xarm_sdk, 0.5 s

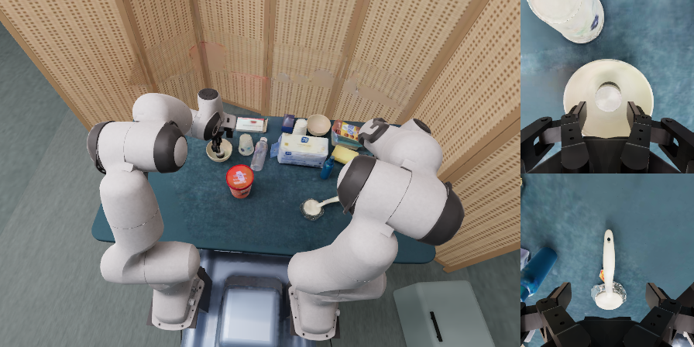R 394 -410 156, -13 32 -94, -93 -36 0, 85. L 581 174 88, 5 1 -100, -100 0 -5, 47. Camera -160 -39 1131, 50 1 -86, 6 -100 2
right.set_servo_cartesian([393.6, -409.7, 155.9, 179.9, 20.1, -68.8])
right.set_gripper_position(847)
left.set_servo_cartesian([581.4, 174.0, 87.9, -177.0, 0.3, -90.2])
left.set_gripper_position(475)

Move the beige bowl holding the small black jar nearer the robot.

right.set_servo_cartesian([393.6, -409.8, 155.9, 179.9, 20.0, -68.8])
right.set_gripper_position(850)
left.set_servo_cartesian([526.5, 174.0, 90.2, -169.8, 0.0, -90.2])
